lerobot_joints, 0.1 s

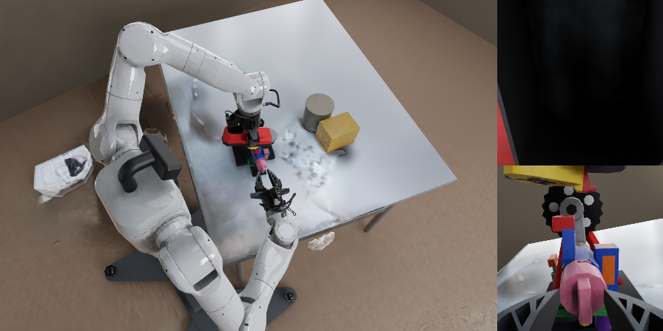R joints -88 -52 60 -96 40 -6 39, 395 0 107, 39 92 1, 91 -38 -16, 33. L joints -53 -73 54 -99 1 -56 -33, 398 95 242, 0 0 -100, 39 92 0, 64. Camera -6 -449 1199, 30 41 -86, 81 -59 0
{"right_j1.pos": -88.4, "right_j2.pos": -52.1, "right_j3.pos": 59.6, "right_j4.pos": -95.9, "right_j5.pos": 40.2, "right_j6.pos": -5.8, "right_j7.pos": 39.1, "right_grip.pos": 37, "left_j1.pos": -53.0, "left_j2.pos": -72.5, "left_j3.pos": 53.7, "left_j4.pos": -99.1, "left_j5.pos": 0.7, "left_j6.pos": -55.8, "left_j7.pos": -32.8, "left_grip.pos": 71}

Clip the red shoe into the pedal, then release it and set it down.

{"right_j1.pos": -87.9, "right_j2.pos": -52.6, "right_j3.pos": 59.3, "right_j4.pos": -95.7, "right_j5.pos": 39.9, "right_j6.pos": -5.3, "right_j7.pos": 38.7, "right_grip.pos": 35, "left_j1.pos": -53.0, "left_j2.pos": -72.5, "left_j3.pos": 53.7, "left_j4.pos": -99.1, "left_j5.pos": 0.7, "left_j6.pos": -55.8, "left_j7.pos": -32.8, "left_grip.pos": 26}
